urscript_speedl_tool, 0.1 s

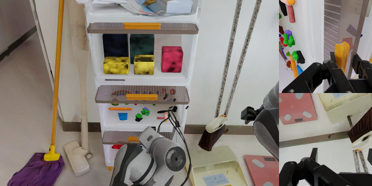R 426 540 595, 14 87 48, -96 0 27, 89. L 34 726 696, -21 59 78, -1 79 -61, 34. Camera 947, 0 56 83, 100 0 0

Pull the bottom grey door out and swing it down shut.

speedl(in_tool([0.000, 0.000, 0.000, 0.00, 0.00, 0.00]), a=5) # right
rq_move(0) # right
speedl(in_tool([-0.026, 0.079, -0.090, 0.00, 0.00, 0.00]), a=5) # left
rq_move(255) # left
